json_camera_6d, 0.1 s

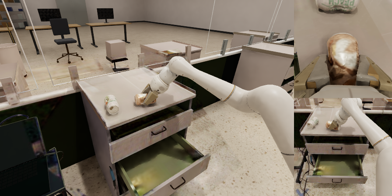R -12 7 887, -67 65 36, -21 -63 74, 60. Camera 1244, 0 -86 -50
{"arm": {"position": [-0.012, 0.007, 0.887], "rotation": [-0.711, -0.423, -0.562, -0.212, -0.632, 0.745], "gripper": 0.060}}

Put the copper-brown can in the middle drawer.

{"arm": {"position": [-0.011, -0.001, 0.882], "rotation": [-0.712, -0.422, -0.561, -0.212, -0.632, 0.745], "gripper": 0.052}}
